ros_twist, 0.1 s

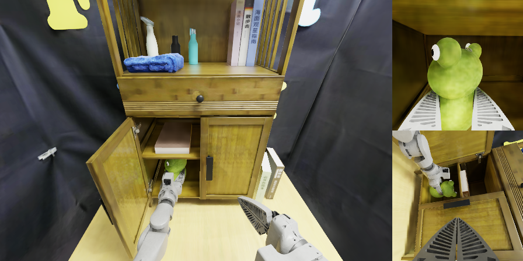R 381 -122 376, 89 42 -18, 23 -9 97, 0. L 705 141 191, 98 -4 -17, -4 -100 0, 80. Base. Camera 52 23 822, 87 0 -50, 0 -100 -1

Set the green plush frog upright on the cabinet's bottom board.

right_twist: {linear: {x: 0.000, y: 0.000, z: 0.000}, angular: {x: 0.00, y: 0.00, z: 0.00}}
right_gripper: {position: 0.000}
left_twist: {linear: {x: -0.003, y: 0.004, z: -0.001}, angular: {x: 0.00, y: 0.00, z: 0.00}}
left_gripper: {position: 0.042}
cmd_vel: {linear: {x: 0.000, y: 0.000}, angular: {z: 0.00}}
